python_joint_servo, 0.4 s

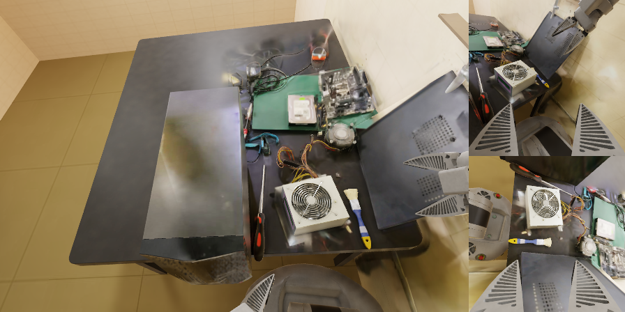R joints 88 13 171 -116 95 29 22, 535 -138 236, 33 22 -92, 92 15 37, 100. L joints 150 47 -82 -164 -103 45 -3, 287 126 236, 54 -61 -58, -56 -77 30, 119. Camera 258 188 768, 54 14 -83, 10 -99 -10
right.servo_j([1.539, 0.234, 2.992, -2.026, 1.661, 0.498, 0.380])
right.gripper.move(0.100)
left.servo_j([2.612, 0.821, -1.436, -2.862, -1.804, 0.787, -0.050])
left.gripper.move(0.119)

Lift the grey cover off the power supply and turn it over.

right.servo_j([1.495, 0.235, 2.992, -2.006, 1.649, 0.521, 0.341])
left.servo_j([2.599, 0.898, -1.291, -2.842, -1.731, 0.703, 0.013])
